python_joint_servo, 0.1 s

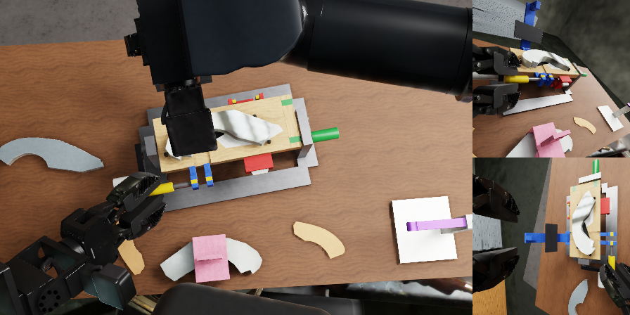R joints -115 -16 101 -93 8 -19 75, 482 61 524, 37 4 -93, -13 99 0, 49. L joints 73 87 25 -148 -1 17 5, 302 123 346, 57 -64 -53, -73 -10 -67, 15. Camera 163 0 1266, 20 -1 -98, -6 -100 0
right.servo_j([-2.001, -0.285, 1.754, -1.623, 0.141, -0.323, 1.311])
right.gripper.move(0.049)
left.servo_j([1.269, 1.524, 0.441, -2.582, -0.014, 0.294, 0.082])
left.gripper.move(0.015)

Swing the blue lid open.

right.gripper.move(0.050)
left.servo_j([1.268, 1.556, 0.438, -2.591, 0.008, 0.309, 0.108])
left.gripper.move(0.011)
